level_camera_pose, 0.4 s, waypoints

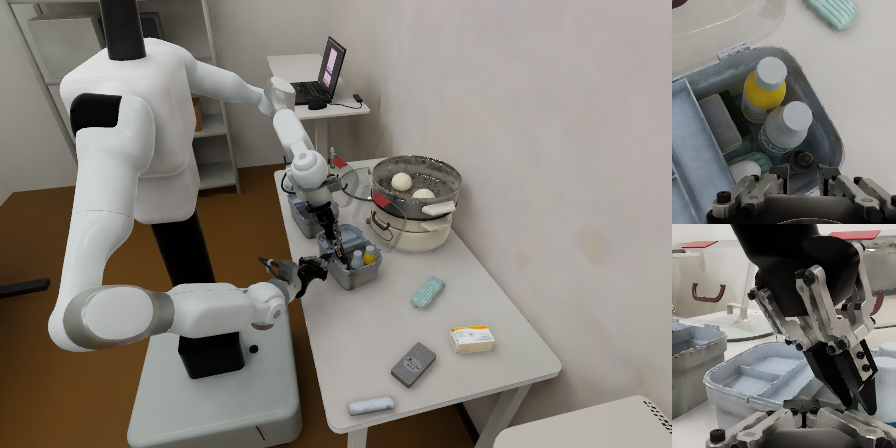R -13 724 826, 50 23 84, 86 1 -51, 0. L 21 720 800, 35 91 -21, 0 -23 -97, 26. Camera 822, 0 59 80, 100 0 0
R497681457550523584586501449000 L505680450535591479500477403026

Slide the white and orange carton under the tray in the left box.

R505671443559524577579499439000 L500668460547586479495479402024
